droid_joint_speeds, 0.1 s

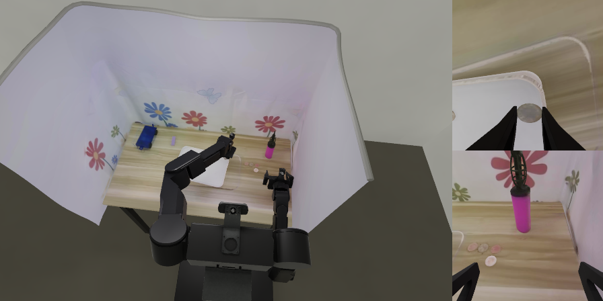R joints 2 5 -2 -113 -6 0 43, 443 -224 142, 93 2 -37, 1 -100 -2, 99. L joints 62 -9 -76 55 67 24 -75, 566 48 63, 8 -5 -100, -34 -94 1, 25. Camera -174 17 1329, 52 2 -85, 8 -100 2

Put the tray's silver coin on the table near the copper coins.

[0.00, 0.00, 0.00, 0.00, 0.00, 0.00, 0.00, 0.01, -0.04, 0.42, -0.13, -0.12, -0.15, 0.00, 0.19, 0.79]
